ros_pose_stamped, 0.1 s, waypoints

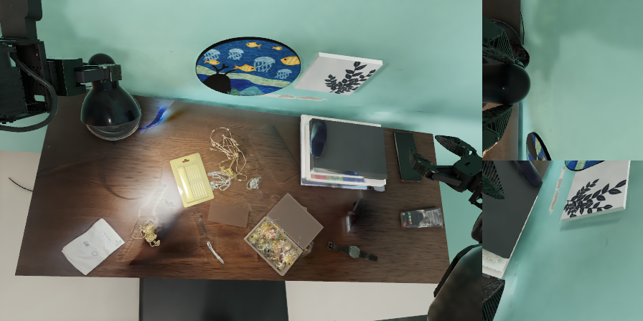R 382 -435 213, 76 32 -57, 38 -93 -2, 95. L 499 320 270, 55 -34 -76, -17 -94 30, 53. Camera 148 196 885, 25 -23 -94, -6 -97 22
right_pose: {position: {x: 0.3823, y: -0.4349, z: 0.2135}, orientation: {x: -0.869, y: -0.165, z: -0.455, w: 0.100}}
right_gripper: {position: 0.0946}
left_pose: {position: {x: 0.4991, y: 0.3200, z: 0.2700}, orientation: {x: 0.937, y: -0.036, z: 0.302, w: 0.171}}
left_gripper: {position: 0.0529}

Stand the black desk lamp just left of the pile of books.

left_pose: {position: {x: 0.4927, y: 0.2443, z: 0.2800}, orientation: {x: 0.937, y: -0.031, z: 0.301, w: 0.175}}
left_gripper: {position: 0.0126}
